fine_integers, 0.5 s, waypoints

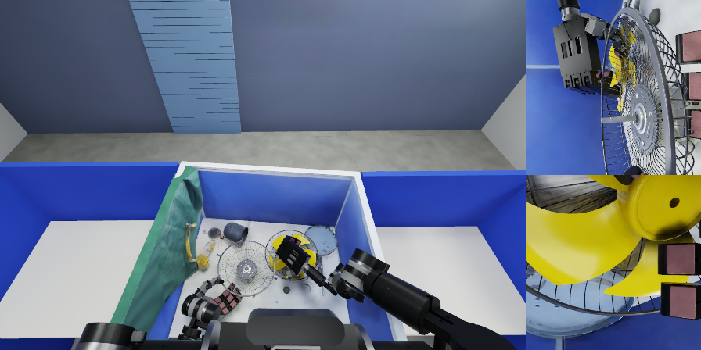R 556 -111 53, 12 49 -86, 99 -5 11, 46, tips -34 91 156, -5 161 186, -36 156 138, -34 173 111. L 383 237 113, 91 16 -38, 11 78 61, 59, tips -26 -97 158, -17 -163 174, -23 -185 149, -29 -196 117. Camera -48 48 1421, 66 1 -75, 1 -100 -1
55589,-11078,5346,-19907,-19566,-6477,4598,-3419,9069,15617,-518,16135,18579,-3606,15579,13850,-3406,17340,11092,38313,23746,11303,5418,19323,5868,5943,-2633,-9706,15751,-1694,-16330,17424,-2264,-18480,14922,-2913,-19622,11685

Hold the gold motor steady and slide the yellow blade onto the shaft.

55833,-11106,6945,-20633,-18985,-7035,4443,-3372,9080,15630,-492,16150,18593,-3579,15514,13791,-3413,17319,11075,38332,23741,11314,5428,19323,5854,5855,-2636,-9704,15753,-1667,-16320,17413,-2277,-18496,14936,-2912,-19624,11686
